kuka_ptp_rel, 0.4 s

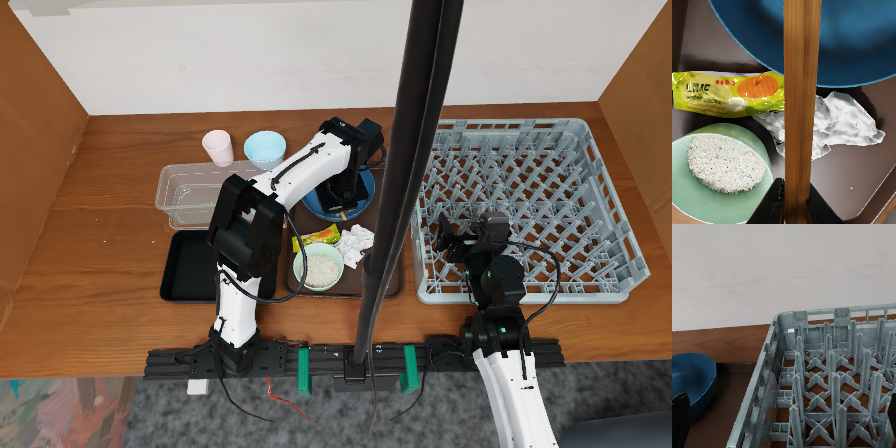R joints 5 0 2 -5 0 7, 242 -231 200, 100 8 -6, 7 -99 -12, 93. L joints -39 113 98 -76 -3 -55, 301 25 143, 3 4 -100, 27 -96 -3, 7. Camera -174 35 914, 50 0 -87, -2 -100 -1

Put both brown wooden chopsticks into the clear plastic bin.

L: PTP_REL {A1 -0.02, A2 -0.12, A3 -0.11, A4 0.08, A5 -0.18, A6 -0.25}
L: GRIP(0.0)
